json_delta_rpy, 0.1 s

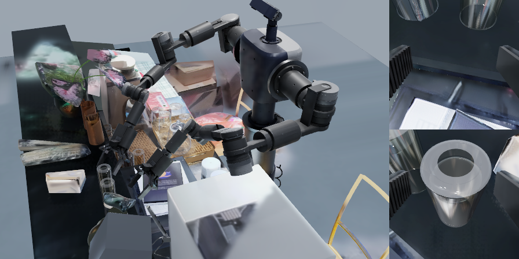R 748 121 286, 62 46 -63, 59 -81 0, 73. L 662 223 233, 74 19 -64, 23 -97 -2, 74. Camera 868 1475 1382, -28 -78 -56, -94 34 0

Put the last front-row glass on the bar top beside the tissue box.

{"right": {"position": {"x": -8.6, "y": -7.8, "z": 4.8}, "rotation": {"roll": -0.4, "pitch": -1.2, "yaw": 1.4}, "grip": 1.00}, "left": {"grip": 1.00}}
